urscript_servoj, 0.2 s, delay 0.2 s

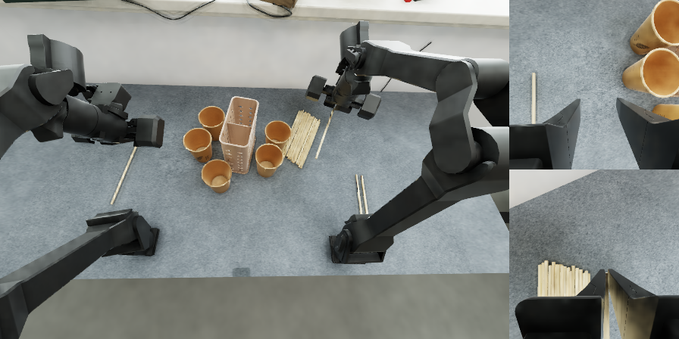R joints 4 103 72 -39 11 24, 402 -252 84, 36 -16 -92, -38 -93 2, 2. L joints 12 61 48 -57 13 13, 226 257 133, 36 -16 -92, -8 -99 14, 36. Camera -27 -2 546, 41 -3 -91, 4 -100 5
servoj([0.0724, 1.7897, 1.2516, -0.6722, 0.1935, 0.4234]) # right
rq_move(249) # right
servoj([0.2022, 1.0704, 0.8384, -1.0021, 0.2300, 0.2248]) # left
rq_move(149) # left

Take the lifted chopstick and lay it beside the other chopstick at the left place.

rq_move(255) # right
servoj([-0.2035, 0.9387, 1.0176, -1.1701, 0.2670, -0.2352]) # left
